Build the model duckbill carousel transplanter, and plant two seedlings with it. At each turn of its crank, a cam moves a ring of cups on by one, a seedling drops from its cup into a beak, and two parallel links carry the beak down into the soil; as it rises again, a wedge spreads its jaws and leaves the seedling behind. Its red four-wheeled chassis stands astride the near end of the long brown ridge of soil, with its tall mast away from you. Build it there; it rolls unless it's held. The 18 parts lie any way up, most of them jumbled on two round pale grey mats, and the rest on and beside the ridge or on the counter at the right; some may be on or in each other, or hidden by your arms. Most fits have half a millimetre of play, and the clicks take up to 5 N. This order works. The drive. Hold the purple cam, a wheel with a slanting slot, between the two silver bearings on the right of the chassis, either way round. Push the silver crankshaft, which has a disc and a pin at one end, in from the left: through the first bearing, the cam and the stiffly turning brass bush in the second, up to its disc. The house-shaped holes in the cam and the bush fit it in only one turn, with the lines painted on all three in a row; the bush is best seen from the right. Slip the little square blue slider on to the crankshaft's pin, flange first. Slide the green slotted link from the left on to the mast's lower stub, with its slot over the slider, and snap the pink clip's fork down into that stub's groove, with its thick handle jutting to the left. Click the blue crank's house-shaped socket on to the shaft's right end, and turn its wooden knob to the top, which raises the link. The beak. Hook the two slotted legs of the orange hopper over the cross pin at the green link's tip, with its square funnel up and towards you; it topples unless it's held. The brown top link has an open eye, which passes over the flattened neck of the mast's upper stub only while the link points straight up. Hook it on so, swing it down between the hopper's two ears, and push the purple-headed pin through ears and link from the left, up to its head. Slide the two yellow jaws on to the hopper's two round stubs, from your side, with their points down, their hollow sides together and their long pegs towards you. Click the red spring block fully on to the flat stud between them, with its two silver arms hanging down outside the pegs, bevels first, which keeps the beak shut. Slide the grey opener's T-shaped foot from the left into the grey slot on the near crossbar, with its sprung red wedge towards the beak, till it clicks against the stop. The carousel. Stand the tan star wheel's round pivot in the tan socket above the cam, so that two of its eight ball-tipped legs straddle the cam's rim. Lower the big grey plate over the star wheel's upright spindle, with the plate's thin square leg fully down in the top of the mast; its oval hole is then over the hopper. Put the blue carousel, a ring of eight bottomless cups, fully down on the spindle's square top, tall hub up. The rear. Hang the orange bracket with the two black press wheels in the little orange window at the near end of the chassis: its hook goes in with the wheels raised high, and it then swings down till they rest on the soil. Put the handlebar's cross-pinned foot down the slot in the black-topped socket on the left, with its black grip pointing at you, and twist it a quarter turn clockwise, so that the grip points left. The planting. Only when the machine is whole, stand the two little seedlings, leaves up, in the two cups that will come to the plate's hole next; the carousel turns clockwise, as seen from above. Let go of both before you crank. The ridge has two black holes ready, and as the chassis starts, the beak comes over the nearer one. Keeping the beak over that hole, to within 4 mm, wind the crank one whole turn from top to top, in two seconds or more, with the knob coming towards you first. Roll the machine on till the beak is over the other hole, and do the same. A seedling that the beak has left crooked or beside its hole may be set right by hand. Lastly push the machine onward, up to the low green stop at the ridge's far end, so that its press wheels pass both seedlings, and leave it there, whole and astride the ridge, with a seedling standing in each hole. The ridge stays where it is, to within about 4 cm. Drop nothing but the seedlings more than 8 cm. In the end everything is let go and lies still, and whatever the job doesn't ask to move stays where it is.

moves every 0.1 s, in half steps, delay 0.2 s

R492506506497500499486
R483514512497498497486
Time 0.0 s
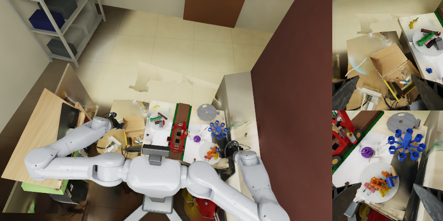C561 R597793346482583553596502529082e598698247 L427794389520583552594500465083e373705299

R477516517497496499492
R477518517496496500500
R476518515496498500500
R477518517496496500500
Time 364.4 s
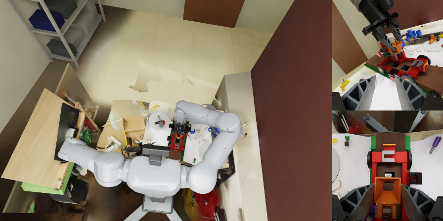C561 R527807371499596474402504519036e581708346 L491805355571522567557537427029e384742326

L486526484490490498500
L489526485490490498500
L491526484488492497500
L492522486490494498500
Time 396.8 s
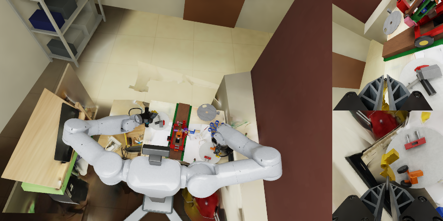C561 R599812347518598491425520563005e609698300 L490801410571547553497577436004e390724343

R501494502495510509496 L506492475506508508496
R501494502497508508496 L507494473506508508496
R496494502496510511496 L507494473509510509496
R499494503496512511496 L510498469509510509496
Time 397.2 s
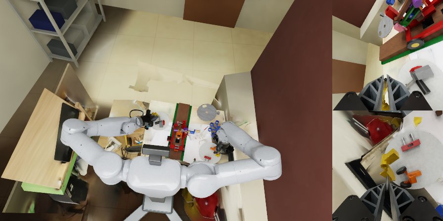C561 R598811347511598486429518568005e609698301 L492800404571549551488580441004e389723342

R499496503495512509496 L509498472509508509496
R498496501495510509497 L511498471506508508496
R498496501495508509497 L512498473506510508496
R499496503496510511497 L512498473509510509497
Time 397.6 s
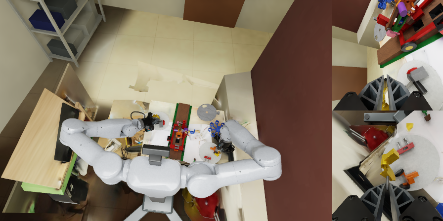C561 R597810347502598482434515573005e609699300 L493800399571551549478582447004e389722342

R499496503496510511497 L513500470509510509496e499504498
R499496503495510509497 L517500468506510508496e500504500
R496496502495510509496 L516498471506508508496
R500498500498506505496 L509498481504506505496
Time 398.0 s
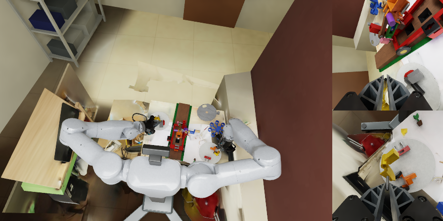C561 R597810347493597479438512578005e609699301 L495800394570553547469583453004e389722342

R500498500498506505496 L513500479504506505496
R496496502497510508496 L514502476508508507496
R496496502497510508496 L518502468508510507496
R496498502498510510496 L517504468506510508496
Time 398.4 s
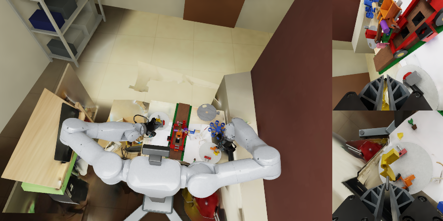C561 R596809347487596477442511581005e609700301 L497800390570554547463583458004e389722342

R496498502498510510497 L517504470506510508496
R498498501499508507497 L514500478505508506496
R498498501499508507497 L514502476505508506497
R496498502497508508497 L515504476508508507496
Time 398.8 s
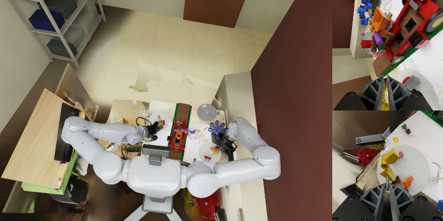C561 R595808347479595477448509585005e610700301 L500801385569556545456582465004e391721345

R496498502497510508497 L517506470506508508496
R496496502497510508497 L519506469506510508497
R496496502498510510496 L519504469508510507497
R498498501499508507496 L516504473505508506497
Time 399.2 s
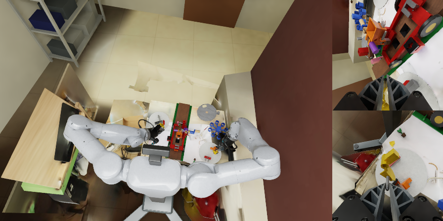C561 R594808347472593476453508588005e610701301 L503802380568558544449581471004e394721347

R498500501499508507496 L518506472505508506497
R495498502497510508496 L519506474508508507497
R496498502497510508496 L519508469505510506497
R498498501499508507497 L519510469503510507497
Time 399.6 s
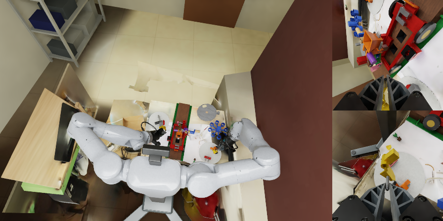C561 R593807348465591477458507591005e610702301 L506803376567560544444580478004e397722351

R496498502499508507497 L517510470506508508497
R496498500500510509497 L519506469506510508497
R498498501501506506497 L513506475502508505497
R496500502498506505497 L513504481504506505497
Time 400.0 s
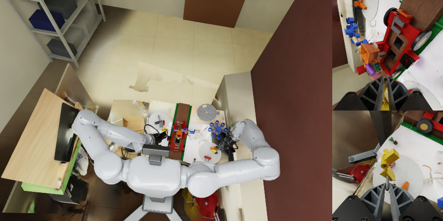C561 R592807348459589478464506593005e610703301 L509805371566562543438577484004e402722355

R495498502499508507496 L516508477505506506497
R498498501499508507496 L520510471505508506497
R496498502499510507497 L520512471505508506497e528516514
R496498502499510507497 L520512471505510506497e527516512
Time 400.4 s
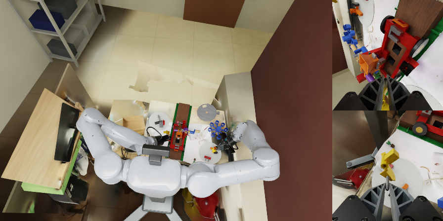C561 R591807348454586480469505595005e610704301 L512806367565563543434575490004e408723358

R496498500499508507496 L521508473504508505497
R498500501498508505497 L516508477504506505497
R496500502498508505497 L516512477505508506497
R496498502499508507497 L518514477506508508497
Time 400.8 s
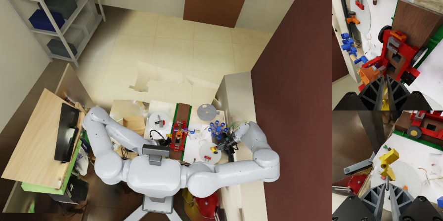C561 R590806348448584482475505597005e611705300 L516808363564564541431572496004e414725361

R496498502499510507496 L521512478507508506497e533518509
R496500502501510506497 L520512476505508506497e527524506
R494500501501510506496 L519514478505506506497
R495498502499510507496 L521510479507508506497
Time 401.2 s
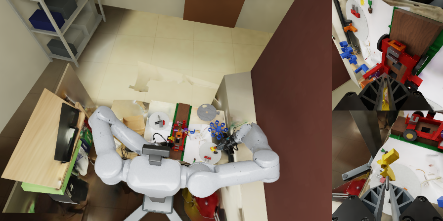C561 R589806348444581485481505598005e611706299 L519811358563566541427568503004e421727363

R496496502499508507497 L517512479504508505497
R496498502499510507497 L514514496502504504497e508520499
R493498503500514509496 L510518513502502504497e495526494
R492498501499516512497 L510518522
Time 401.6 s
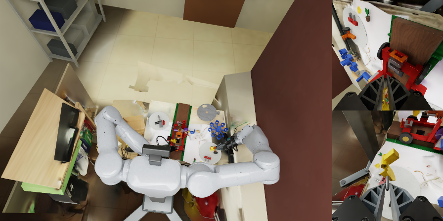C561 R588805348439578488487505599005e611707298 L522813355562567540424565508004e427730365

R491498500499518512497 L508518523503500501497
R497500499498510505497 L507510515
R490498502499516512496 L505502502e490516493
R483494506497528519497 L504498498e485518491
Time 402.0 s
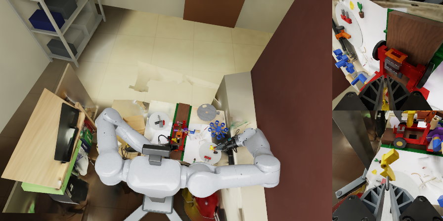C561 R586805348433574494497505600005e612710294 L524817359561568541423563509004e426733364

R483496501496534521497
R479494503498534521497
R476492506500534520497
R472488515504536524496 Le485514491
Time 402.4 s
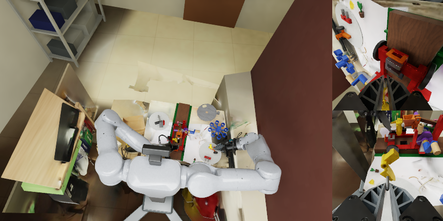C561 R584804348425567504512508599005e613714289 L525817359561568541423564510004e425735363

R473490512504536523496 Le483516490
R475496503498536521496
R476496500497536519497e479520444
R476496500497536519497e478514446
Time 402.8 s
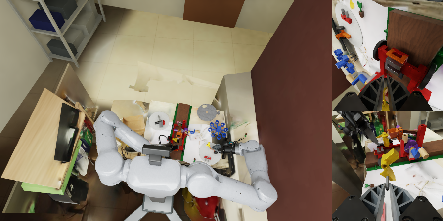C561 R578803350420555524537513592005e609730270 L524817359561568541423564510004e424737362

R473500494495534518497
R472498497496534520497 Le484518488
R473496499496534520496 Le483520486
R474498501495536518497
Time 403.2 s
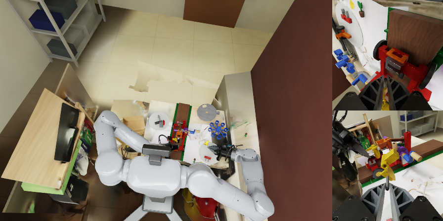C561 R573802351422545543556522580005e604735259 L525817359562567541424564510004e423737362

R473498499494534516497
R471498500496534515496
R482498499498522510497
R481500497496520511497 Le486514489
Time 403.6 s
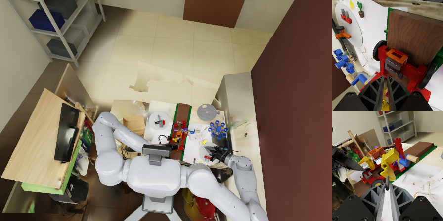C561 R568802351430538560571532563005e597738248 L524817359561568541424564510004e421739360

R478502501495528513497 Le486516489
R479502498496522511497
R481502497496522511496
R478502501494526511497
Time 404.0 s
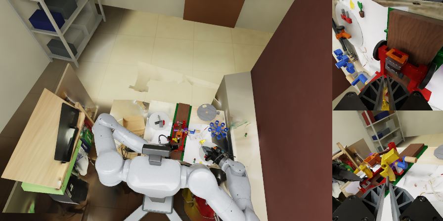C561 R564802352438535570578539549005e591740241 L524817359561568541424564510004e420741359

R477504497494520511496
R478502499496522511497
R478506501494526511496 Le490512492
R477504497494522511496 Le489512490
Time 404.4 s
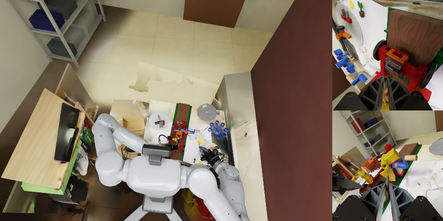C561 R560802352448533578582545535005e584741236 L525817359561567541424564510004e420741359

R479504498493520510496
R480506500493520510496
R478506501495520509496
R484504498496516506496
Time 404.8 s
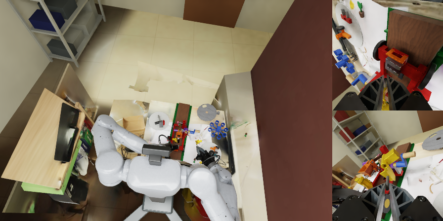C561 R555803353458534584583552520005e577743231 L524817359561568541424564510004e419743358

R487502499496514506496
R487504499496512506497
R487504499496512506497
R489504500497512503497 Le492510493
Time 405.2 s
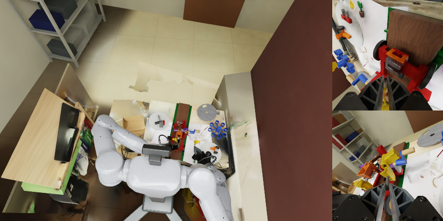C561 R552804353466535587582557509005e572744229 L525817359561567541424564510004e419743358

R489504500497510503496 Le491510491
R492502501498510505497
R494502501499508503497
R496500502499506503497
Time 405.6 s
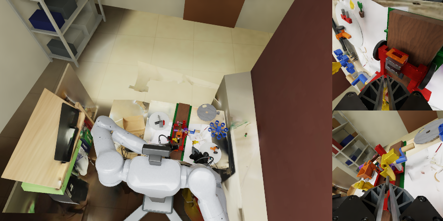C561 R549805353471536589580559502005e568745227 L524817359561568541424564510004e418744357

R496500502499506503496
R495502502499508503496
R495502502499506503496
R496500502499506503496
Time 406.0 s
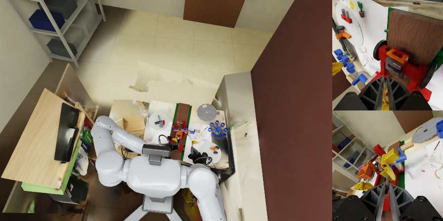C561 R548806353475537590579561497005e566745226 L525817359561567541424564510004e418744357

R498500501498506501496
R496502502498506501496
R496502500499504503496
R496500502499504503497
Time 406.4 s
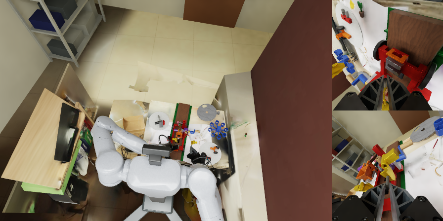C561 R547806353478537590578562494005e563746226 L525817359561567541424564510004e418744357

R498500501499506503496 Le493508494
R496500502499506503496 Le493508494
R496502502498506501496
R496500502498506501496
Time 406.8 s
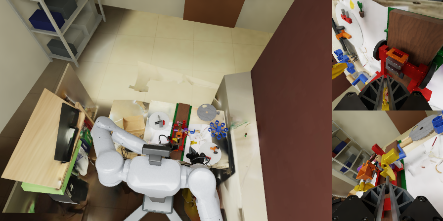C561 R546807353480538590577563491005e562746225 L525817359562567541424564510004e417745356

R498500501
hold
hold
hold
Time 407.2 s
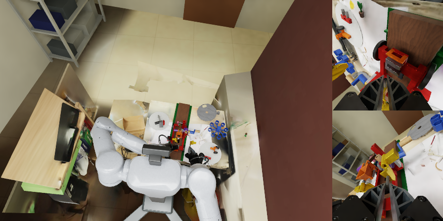C561 R545807353482539590576564488005e560747225 L524817359561568541424564510004e417745356

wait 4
L498500501498504501497
L499500503498508501497
L499498507
L500500504
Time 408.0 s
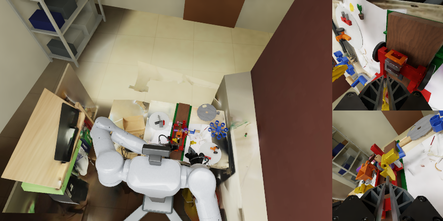C561 R545807353482539590576564488005e560747225 L524817358562568539423563511004e416745356

L502500504
L502500505
L502500505
L501500508
